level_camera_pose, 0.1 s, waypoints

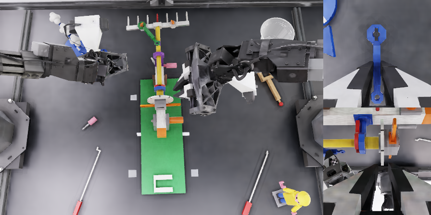R 27 629 227, -58 82 -1, 4 1 -100, 12. L -174 743 349, -5 87 50, 99 0 10, 8. Camera 800, -1 96 29, 100 1 0
R507657307442582499504501400012 L457686337495587550599500510008

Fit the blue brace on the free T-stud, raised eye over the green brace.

R507657307442582499504501400013 L457685337496587550600500509000
